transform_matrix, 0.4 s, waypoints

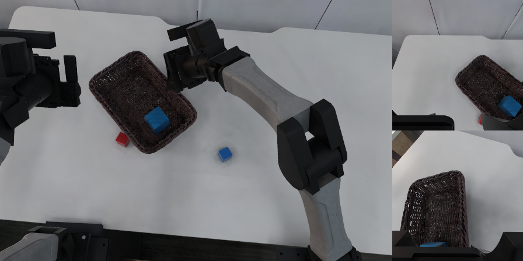R 435 61 114, 31 62 -72, 61 -71 -35, 46. L 331 301 252, 72 0 -70, -1 -100 -1, 74. Camera 21 1 877, 35 0 -94, 5 -100 2
right matrix: 0.730 0.607 0.313 0.435 0.326 -0.712 0.622 0.061 0.601 -0.352 -0.718 0.114; gripper: 0.046
left matrix: 0.698 -0.008 0.716 0.331 -0.015 -1.000 0.004 0.301 0.716 -0.014 -0.698 0.252; gripper: 0.074

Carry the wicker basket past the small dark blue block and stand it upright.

right matrix: 0.749 0.607 0.265 0.441 0.335 -0.692 0.639 0.056 0.571 -0.390 -0.722 0.104
left matrix: 0.698 -0.008 0.716 0.331 -0.015 -1.000 0.004 0.301 0.715 -0.014 -0.699 0.252
